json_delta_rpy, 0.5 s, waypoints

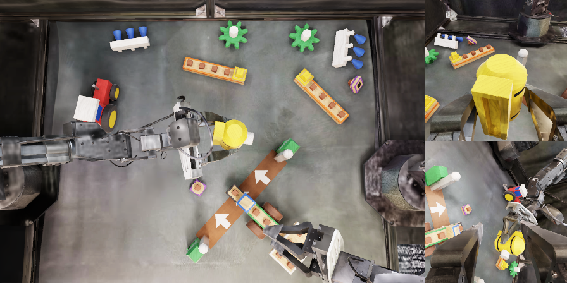R -95 -108 264, 23 83 -51, 55 32 77, 45. L 94 -42 148, 12 -94 -31, -99 -15 5, 53. Camera -6 -8 861, 12 1 -99, 0 -100 -1

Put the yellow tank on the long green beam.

{"right": {"position": {"x": -0.2, "y": 0.0, "z": -3.6}, "rotation": {"roll": -0.3, "pitch": -0.7, "yaw": 0.0}, "grip": 0.68}, "left": {"position": {"x": -119.0, "y": -5.7, "z": 44.2}, "rotation": {"roll": -20.9, "pitch": 15.8, "yaw": -12.0}, "grip": 0.19}}
